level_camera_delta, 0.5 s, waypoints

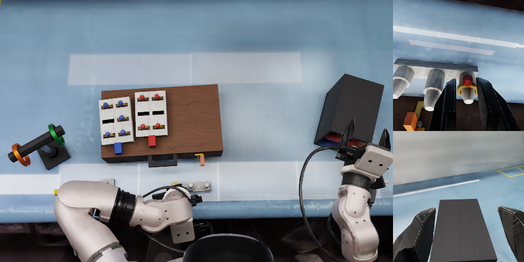R 346 724 205, 36 9 93, 93 -1 -36, 60. L -46 901 96, -6 95 29, -98 0 -22, 19. Camera 940, 0 96 27, 100 0 0

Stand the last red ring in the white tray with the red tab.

R500500500500500500501 L500505498498500500486
